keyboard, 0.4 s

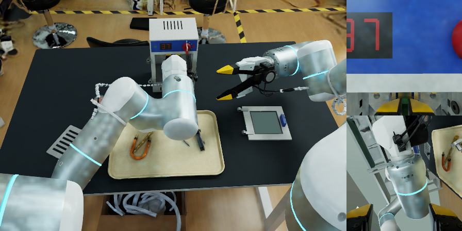R 146 639 622, -93 -5 -36, 7 95 -31, 79. L 4 706 856, -5 3 100, 100 0 5, 8. Camera 857, 1 79 62, 100 -1 0

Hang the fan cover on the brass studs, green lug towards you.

L> r1 z23
